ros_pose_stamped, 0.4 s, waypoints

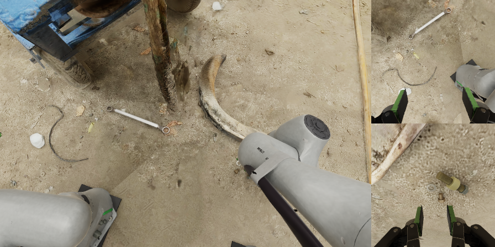R 335 -179 70, -17 18 -97, -64 -76 -3, 42. L 168 453 407, 26 -26 -93, -59 -81 6, 88. Camera 164 -6 838, 31 10 -95, 33 -95 0
right_pose: {position: {x: 0.3349, y: -0.1791, z: 0.0700}, orientation: {x: -0.933, y: 0.338, z: 0.113, w: 0.055}}
right_gripper: {position: 0.0421}
left_pose: {position: {x: 0.1677, y: 0.4525, z: 0.4070}, orientation: {x: 0.936, y: -0.298, z: 0.167, w: 0.084}}
left_gripper: {position: 0.0875}

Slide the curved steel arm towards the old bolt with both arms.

right_pose: {position: {x: 0.3664, y: -0.1964, z: 0.0776}, orientation: {x: -0.881, y: 0.451, z: 0.126, w: 0.068}}
right_gripper: {position: 0.0573}
left_pose: {position: {x: 0.1431, y: 0.4014, z: 0.4004}, orientation: {x: 0.896, y: -0.413, z: 0.143, w: 0.076}}
left_gripper: {position: 0.0876}
